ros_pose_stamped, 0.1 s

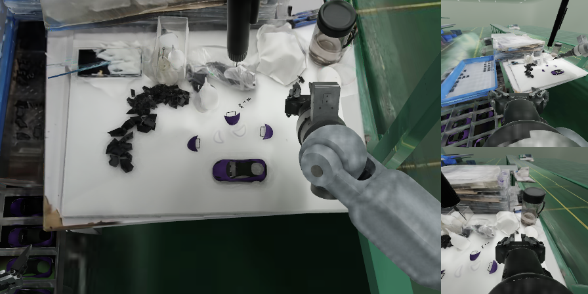R 619 -158 23, 73 0 -68, 0 -100 0, 22. L 305 346 139, 78 -21 -59, -26 -97 0, 102. Camera 155 3 991, 33 0 -94, 0 -100 0
right_pose: {position: {x: 0.6193, y: -0.1577, z: 0.0235}, orientation: {x: 0.917, y: 0.000, z: 0.399, w: 0.001}}
right_gripper: {position: 0.0224}
left_pose: {position: {x: 0.3048, y: 0.3458, z: 0.1395}, orientation: {x: 0.883, y: -0.118, z: 0.450, w: 0.059}}
left_gripper: {position: 0.1018}

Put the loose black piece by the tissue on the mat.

right_pose: {position: {x: 0.6252, y: -0.1597, z: 0.0165}, orientation: {x: 0.917, y: 0.000, z: 0.399, w: -0.001}}
right_gripper: {position: 0.0216}
